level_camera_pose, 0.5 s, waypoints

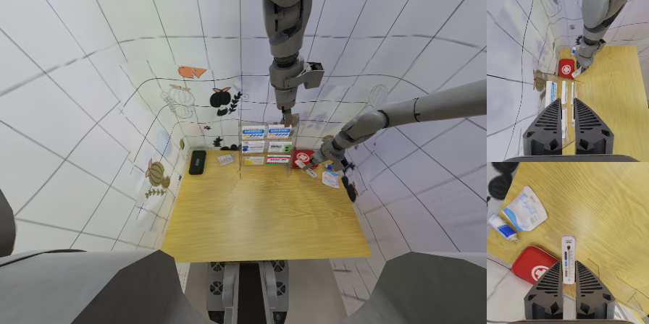R 362 645 448, -14 97 20, -81 1 -59, 32. L 173 344 467, 27 94 23, 3 23 -97, 31. Base. Head 0 53. Camera 745, 0 80 60, 100 0 0
R591661362486597520419501441032 L543586367527594523503523403031 B500500500 E500500

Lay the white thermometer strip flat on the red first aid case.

R590662375491597523408500461029
